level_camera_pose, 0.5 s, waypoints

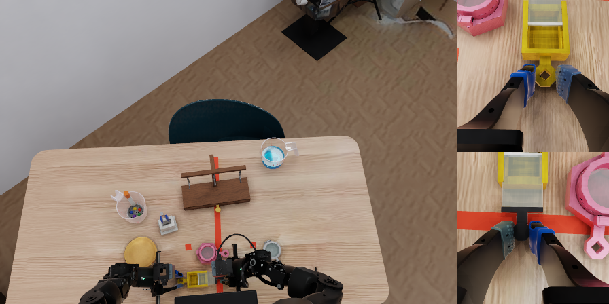R -30 1278 201, -57 82 -5, -7 1 100, 16. L -164 1280 191, 80 59 6, 7 0 -100, 22. Camera 1299, -1 90 44, 100 1 0
R493819300443582495493501600016 L459820298580559506507500400022

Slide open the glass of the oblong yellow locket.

R498819301442581496493500600000 L458820297579561506508500400000
